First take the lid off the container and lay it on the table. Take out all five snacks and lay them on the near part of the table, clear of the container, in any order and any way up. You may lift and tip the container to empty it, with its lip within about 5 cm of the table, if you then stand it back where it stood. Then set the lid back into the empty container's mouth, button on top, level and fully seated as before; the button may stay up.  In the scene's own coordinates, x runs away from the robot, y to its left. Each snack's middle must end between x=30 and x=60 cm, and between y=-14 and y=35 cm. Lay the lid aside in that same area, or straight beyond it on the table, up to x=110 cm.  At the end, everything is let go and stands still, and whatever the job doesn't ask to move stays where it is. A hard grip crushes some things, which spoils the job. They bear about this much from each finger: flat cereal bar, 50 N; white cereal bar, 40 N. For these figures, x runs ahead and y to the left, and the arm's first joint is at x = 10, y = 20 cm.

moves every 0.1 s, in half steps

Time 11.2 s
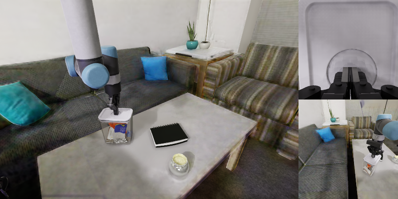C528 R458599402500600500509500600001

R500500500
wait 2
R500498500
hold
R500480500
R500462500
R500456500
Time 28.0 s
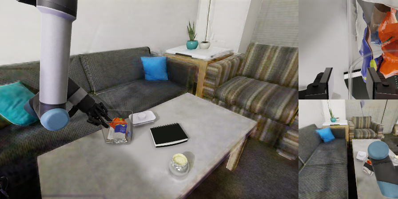C528 R451607391562579500508494600032

R493522494498500501468
R496514495498500501468
R496510495498500501468
R496508495
R496506495500500500478
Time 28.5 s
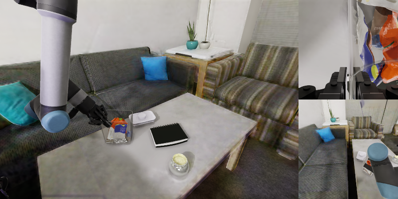C528 R451608391562579499508494600006

R496506495500500500492
R494506496
R494506496
R494506496
R496506495
R496506495
R496506495
R494506496
R497490497
R497476497
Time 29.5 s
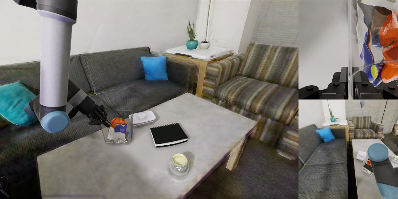C528 R451608391562578500508494599004

R497446499
R501418502
R503408503
R504406505
R504428505
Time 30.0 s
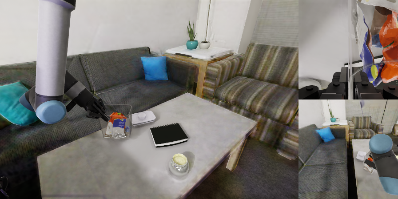C528 R451598390562579499508495600004

R503452503
R503470503
R503484501
R503490501
R503494501
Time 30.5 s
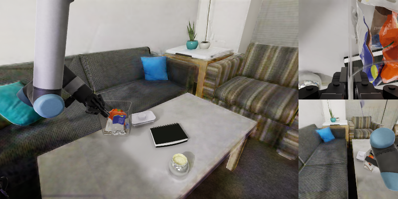C528 R451593391562579499508495600004

R503494503
R503494503
R503496503
R501496502
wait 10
R496488482499500507496
R491474462499502512496
R481460425501504526496
R471448394504506538496
